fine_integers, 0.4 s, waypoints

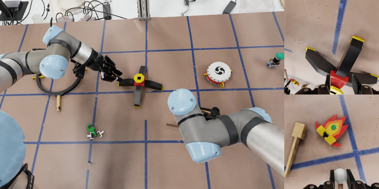R 357 -217 45, -4 -34 -94, -98 19 -3, 23. L 588 112 94, -14 -64 -76, 95 12 -28, 38. Camera 188 -38 806, 40 6 -92, 0 -100 -7
35696,-21652,4458,18152,-22210,3605,2317,58832,11196,9447,16774,21057,-8998,3843

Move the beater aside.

37356,-18740,2302,21927,-18096,4642,0,59663,22898,8482,11352,27287,-9827,3875
